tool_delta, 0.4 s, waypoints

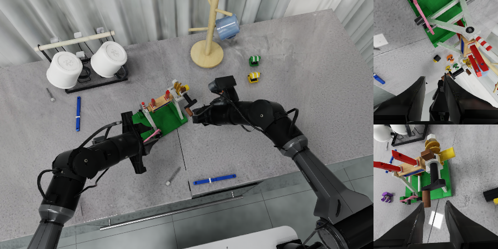R 33 621 308, -65 67 35, 74 49 45, 28. L -101 599 229, 52 67 53, -23 -49 84, 24. Camera 759, -1 92 40, 100 1 0

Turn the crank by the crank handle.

R498489492504499499499 L498485512497515514501
